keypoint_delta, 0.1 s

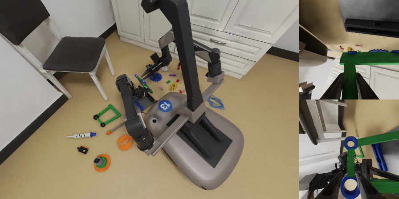R -47 780 709, -79 36 -50, 40 92 4, 29. L 0 892 670, 79 33 51, -59 25 77, 24. Camera 1061, 0 85 53, 100 0 0

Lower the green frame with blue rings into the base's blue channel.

R508496505498502503499502504 L498498502514494483486506519
